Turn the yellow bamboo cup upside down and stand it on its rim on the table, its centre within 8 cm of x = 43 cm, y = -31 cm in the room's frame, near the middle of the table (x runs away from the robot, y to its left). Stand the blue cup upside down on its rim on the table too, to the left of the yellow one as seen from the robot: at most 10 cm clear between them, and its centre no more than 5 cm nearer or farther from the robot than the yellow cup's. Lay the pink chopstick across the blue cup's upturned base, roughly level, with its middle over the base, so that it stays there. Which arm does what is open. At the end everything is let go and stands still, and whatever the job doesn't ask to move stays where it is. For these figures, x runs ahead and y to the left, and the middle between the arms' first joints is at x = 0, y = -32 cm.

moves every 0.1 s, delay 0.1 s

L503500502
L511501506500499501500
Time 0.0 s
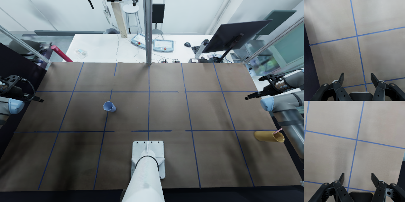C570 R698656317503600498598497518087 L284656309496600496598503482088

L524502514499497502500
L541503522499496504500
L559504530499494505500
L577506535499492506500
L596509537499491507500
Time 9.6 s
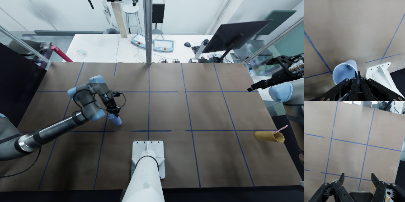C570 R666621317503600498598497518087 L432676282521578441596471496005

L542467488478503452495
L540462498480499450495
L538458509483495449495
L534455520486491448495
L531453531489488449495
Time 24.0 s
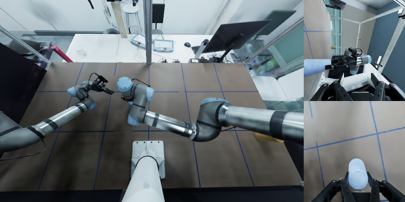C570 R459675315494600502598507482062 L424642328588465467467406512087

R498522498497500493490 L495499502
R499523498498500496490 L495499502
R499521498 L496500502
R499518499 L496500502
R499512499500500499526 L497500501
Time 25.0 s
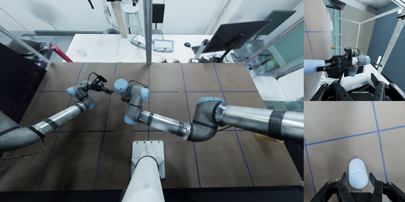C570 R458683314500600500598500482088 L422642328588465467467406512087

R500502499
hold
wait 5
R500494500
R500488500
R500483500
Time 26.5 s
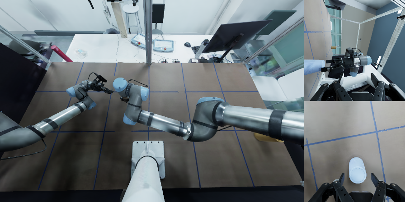C570 R458678314500600500598500482087 L422642328588465467467406512087

R499484502
R499485502
R499486502
R499487502
R499487502
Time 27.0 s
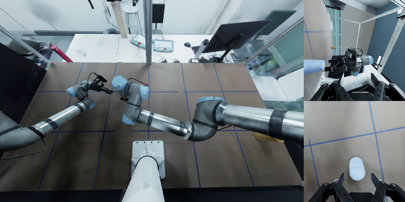C570 R459675314500600500598500482087 L422642328588465467467406512087

R498488502
R498489501
R498490501
R499490501
R499491502
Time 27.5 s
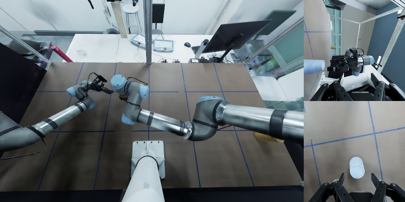C570 R458673314500600500598500482087 L422642328588465467467406512087

R499491502
R499492502
R499492502
R499492502
R499492502
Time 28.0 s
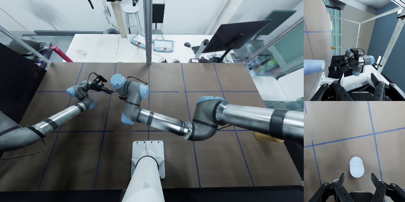C570 R458671314500600500598500482087 L422642328588465467467406512087

R499492502
R499492502
R499492501
R499492501
R499493501
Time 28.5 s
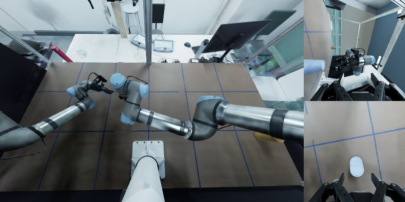C570 R458670314500600500598500482087 L422642328588465467467406512087

R499494502
R499495502
R499495502
R499496502
R499497501
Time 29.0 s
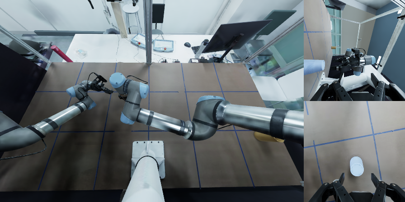C570 R458669314500600500598500482087 L422642328588465467467406512087

R499498501
hold
hold
hold
hold
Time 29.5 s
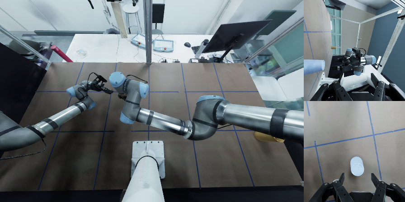C570 R458668314500600500598500482087 L422642328588465467467406512087

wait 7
R508502503500499499500
R530505513500499497500
R566509527500498493500
R610511542500497488500
R598509537500498490500
R633507544499497487500
R604504532499498490500
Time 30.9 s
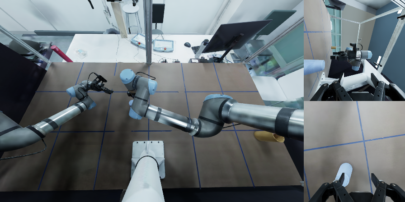C570 R478671322507600500598493484087 L422642328588465467467406512087

R643500537498498486500
R613498527498499489500
R656492528496499486500
R623492519497499489500
R666483515494499486500
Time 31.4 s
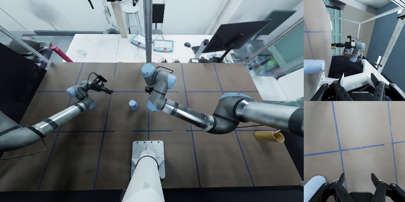C570 R520671334521598498597478486087 L422642328588465467467406512087

R630484509495499489500
R670473499493500487500
R632477496494500490500
R667465481491501488500
R628471482493501491500
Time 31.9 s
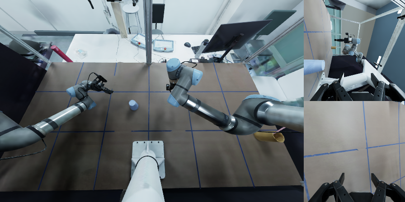C570 R564665336533594493593466489087 L422642328588465467467406512087

R658459465490503490500
R620467469492502493500
R644455450489503492500
R609465458491503494500
R626454439489504494500
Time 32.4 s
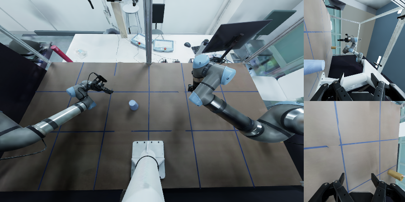C570 R606654326542589483589456490087 L422642328588465467467406512087

R594464451492503496500
R605455434490504496500
R606451422489505497500
R584460435491504498500
R578459430490505498500
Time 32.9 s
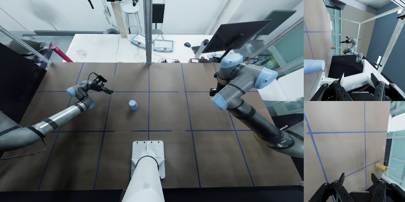C570 R634643311545585474587452491087 L422642328588465467467406512087

R564463436491504499500
R550470446493504499500
R534478461495502500500
R521487475497502500500
R511493486
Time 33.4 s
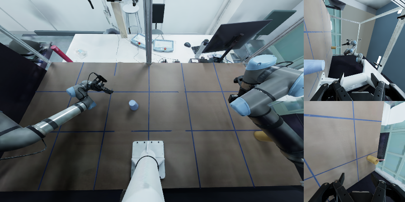C570 R653633294545582465586450492087 L422642328588465467467406512087

R505496493
R503498496
R501498498
hold
hold
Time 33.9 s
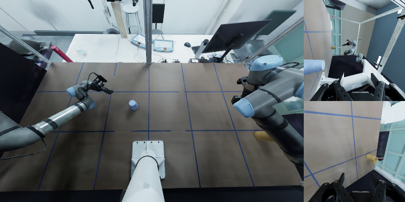C570 R655632291544582464586450492087 L422642328588465467467406512087

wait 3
R502501501
R507503501502503498500
R516507501503508495500
R527511501506513491500
R539515501508519486500
R551519500510524483500
R561522498513529479500
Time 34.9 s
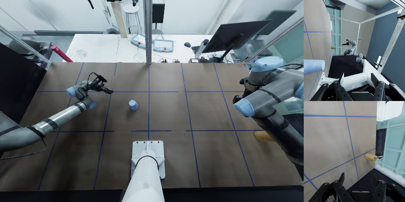C570 R660633291546581463581445482087 L422642328588465467467406512087

R571525494515532476500
R579527490517535474500
R586528486518537472500
R591528480519538470500
R594528475520538469500
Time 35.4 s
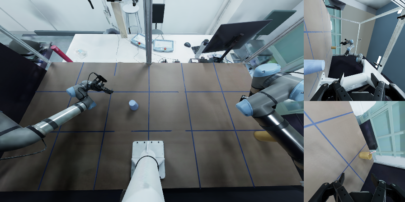C570 R681641290552575459555434449087 L422642328588465467467406512087

R595527470520538468500
R594526465520536468500
R591524462520534469500
R586521460519532470500
R580519459518529472500
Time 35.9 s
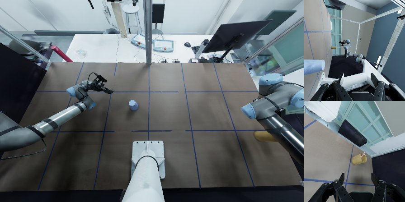C570 R712649280558566452503439421087 L422642328588465467467406512087

R571516460516526474500
R561513463514522478500
R549510469511517482500
R536507476508512487500
R524505484505508491500
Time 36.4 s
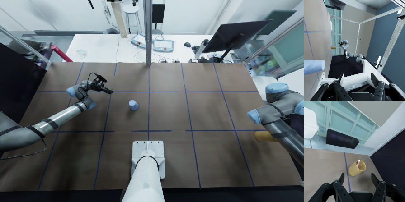C570 R729653271560560447473454416087 L422642328588465467467406512087

R514503490503504495500
R508502495501502497500
R504501497
R503501498
R502501499
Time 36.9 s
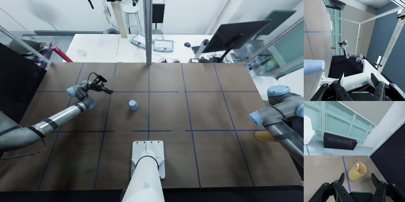C570 R733654268561558447466458416087 L422642328588465467467406512087

hold
hold
hold
hold
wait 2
R503502497500501500483
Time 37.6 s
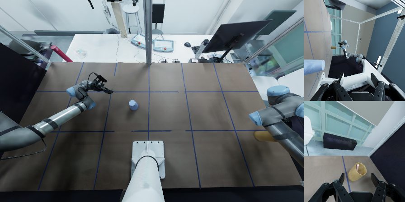C570 R734654267561558446466458416087 L422642328588465467467406512087

R507505493500502500483
R511508490500503500483
R514510487500503500490
R515511486500503500469
R516512485500503500477
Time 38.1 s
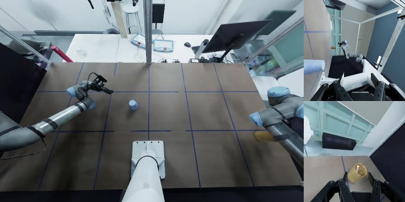C570 R736656265561558445464458417070 L422642328588465467467406512087

R516512485500504500477
R516512485500504500460
R516512485500504500469
R516512485500504500482
R513509488500503500460
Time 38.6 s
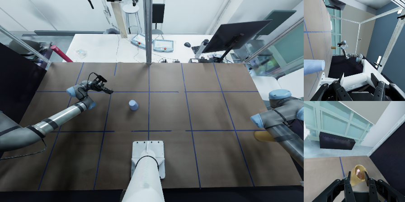C570 R741660261559557443461458418039 L422642328588465467467406512087

R509506492500502500461
R505503495501501500470
R503502497501501500470
R501501498501500500480
R501500499500500500492
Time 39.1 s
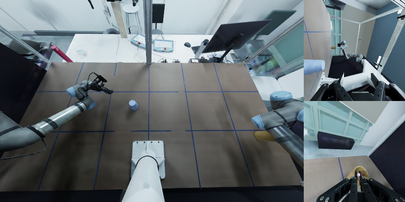C570 R743661259558557442460458418008 L422642328588465467467406512087

R500500499500500501492
R499500499500500501492
hold
hold
hold
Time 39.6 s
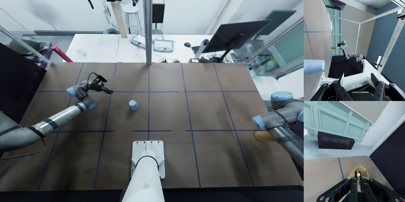C570 R744661259558558442460458418008 L422642328588465467467406512087

hold
R499494501
R499488503
R499482504
R499478506
R498476507
R498475507
R498476507
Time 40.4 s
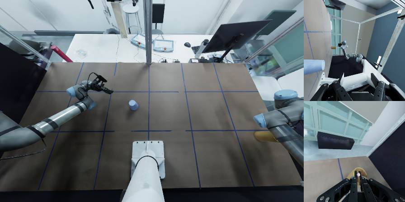C570 R744657259557558442460458419008 L422642328588465467467406512087

R498476507
R498476507
R498475508
R498474508
R498474508
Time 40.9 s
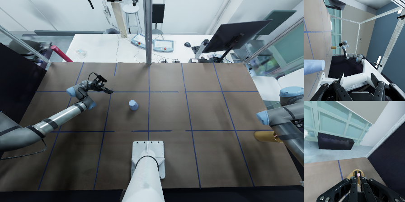C570 R744650261557558442460458419008 L422642328588465467467406512087

R498474508
R498475507
R498475507
R498475507
R498475507
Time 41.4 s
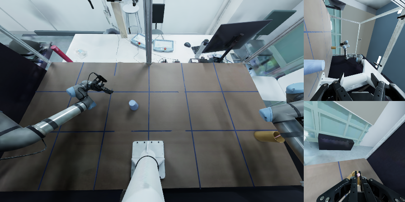C570 R743643262557558442460458419008 L422642328588465467467406512087

R498475507
R498474507
R498474507
R498475507
R498475507
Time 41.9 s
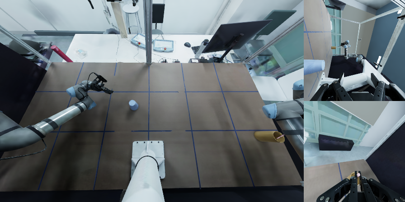C570 R743635264557558442460458419008 L422642328588465467467406512087

R498475507
R498475507
R498474507
R498474507
R498474507
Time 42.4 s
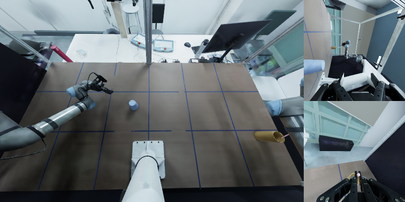C570 R743629265557558442460458419008 L422642328588465467467406512087

R498475507
R498475507
R498475507
R498474507
R498474507
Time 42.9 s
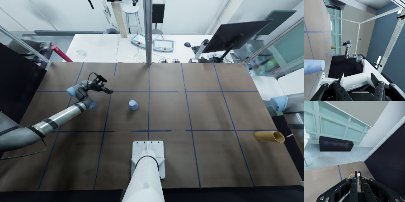C570 R743622267557558442460458419008 L422642328588465467467406512087

R498473507
R499473507
R499475507
R499481506
R499487504
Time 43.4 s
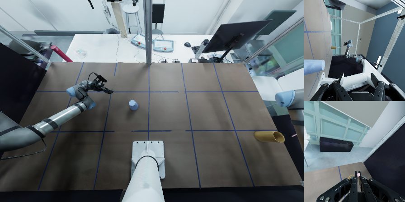C570 R743614269557558442460458419008 L422642328588465467467406512087

R499492503
R499495502
R498496502
R498497502
R499497502
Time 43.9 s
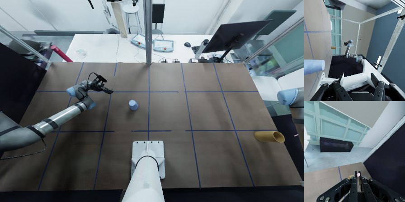C570 R742612269557558442460458419008 L422642328588465467467406512087

R499498501
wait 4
R499502501
R494506505498500503492
R485512511496500507492
R473520519494499512492
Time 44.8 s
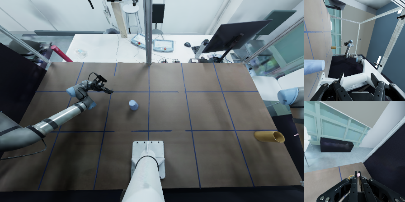C570 R742612270557558442461458418008 L422642328588465467467406512087

R460527528492498518492
R446534535490497523492
R431540543489497528492
R415545548487497532492
R398548553487497536492
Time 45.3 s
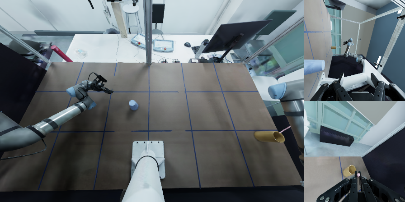C570 R729620278547563438472444422008 L422642328588465467467406512087

R381550557486497540492
R403539544490498532492
R390539546490498534492
R375539547491499536492
R397530538493499528492
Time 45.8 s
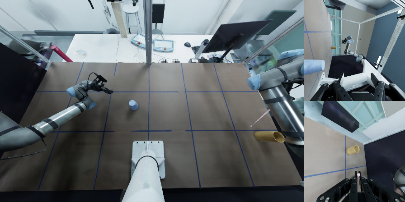C570 R698633293524568431498429430008 L422642328588465467467406512087

R376532542493500532492
R357533545493501535492
R382527535495501529492
R359529539496502532492
R394521528497502524492
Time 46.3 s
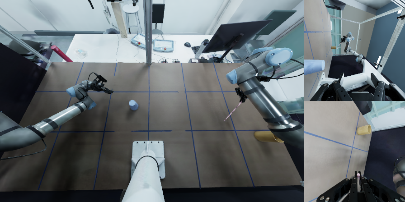C570 R657643306499567425525428435008 L422642328588465467467406512087

R369524532498503528492
R400518524499502521492
R370522529500503525492
R399516521500503519492
R369520526502504524492
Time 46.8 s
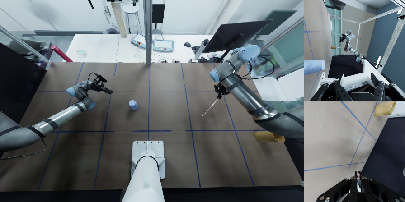C570 R626649314482563425540434436008 L422642328588465467467406512087

R398515519502503518492
R369519522503505522492
R398515517503504517492
R370518519505505521492
R400514514504504516492
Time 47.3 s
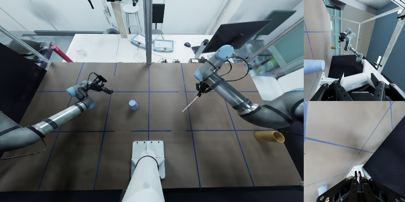C570 R588654321465559427551447432008 L422642328588465467467406512087

R373517515506505518492
R353519515508507520492
R378516512507506516492
R363517510510507517492
R400513506507505512492
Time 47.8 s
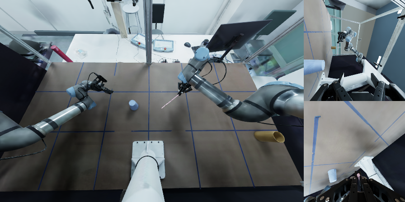C570 R553658325451556433555460427008 L422642328588465467467406512087

R386515505510506513492
R375516503512506513492
R398513501510505510492
R391514499511505510492
R390514497512505509492
